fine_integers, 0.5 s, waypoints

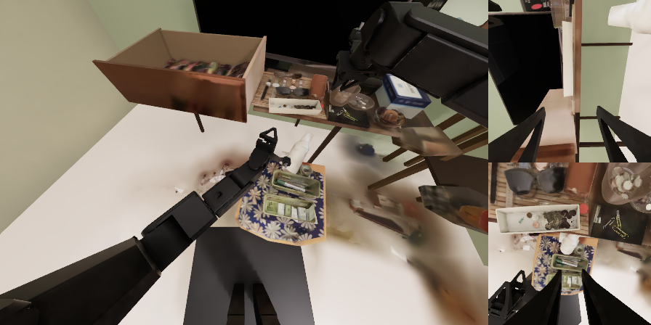R 659 -283 178, 29 -3 -96, -10 -99 0, 26. L 589 -88 17, 89 -46 0, 0 0 -100, 69. Base. Camera 219 25 437, 51 0 -86, 0 -100 0
65927,-28324,17838,30833,-1536,4664,2606,58905,-8816,1703,-9451,15519,-15530,6912,0,0,0

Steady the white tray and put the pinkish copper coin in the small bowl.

65926,-28325,17828,30840,-1509,4664,2556,58886,-8817,1689,-9463,15516,-15505,6858,2487,415,126
